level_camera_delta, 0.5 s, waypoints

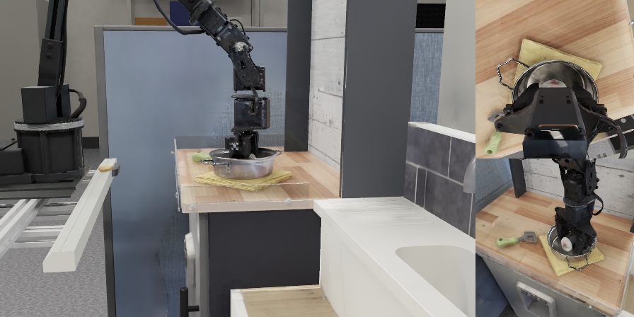R 9 151 753, 1 100 0, -28 0 -96, 43. Camera 178, 0 19 98, 100 0 0

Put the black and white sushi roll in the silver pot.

R497439503500501500501
